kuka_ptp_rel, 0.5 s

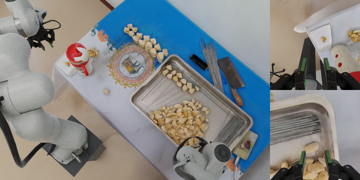R joints -10 -4 17 -164 5 160 107, 353 -270 50, -1 1 -100, -97 23 1, 45. L joints 24 -1 32 -129 -1 118 -5, 269 690 197, -8 -16 -98, 89 -46 0, 41. Camera 133 -17 1363, 20 17 -97, 64 -77 0

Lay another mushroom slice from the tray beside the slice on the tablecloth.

R: PTP_REL {A1 0.33, A2 0.10, A3 -0.36, A4 0.12, A5 -0.22, A6 0.02, A7 0.14}
R: GRIP(46.0)
L: GRIP(40.8)
